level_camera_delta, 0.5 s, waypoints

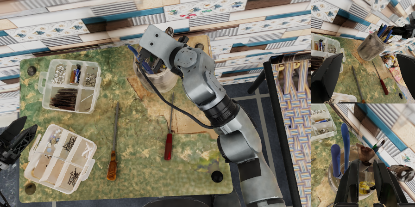R -72 636 292, -58 62 53, 57 -17 81, 17. L -365 616 105, 57 16 80, 70 -60 -38, 72. Camera 848, -10 97 23, 99 11 0

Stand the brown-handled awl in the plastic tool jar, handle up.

R500524504498500497483 L500500500500500500499
